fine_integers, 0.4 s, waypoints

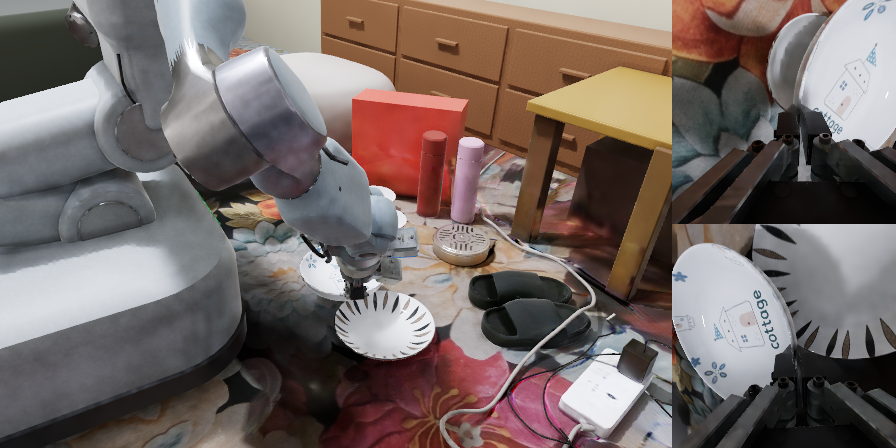R 225 -254 87, 18 45 -87, -35 -80 -49, 4. L 300 149 96, 41 -25 -88, 73 -49 48, 4. Camera -196 -949 758, 42 74 -53, 87 -49 0
22512,-25421,8741,-25832,5373,-1186,357,30001,14911,9559,23751,12696,3489,416

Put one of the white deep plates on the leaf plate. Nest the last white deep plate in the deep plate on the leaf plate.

23915,-33061,8033,-25857,5603,-1143,0,29329,8882,9740,24645,10442,2892,0
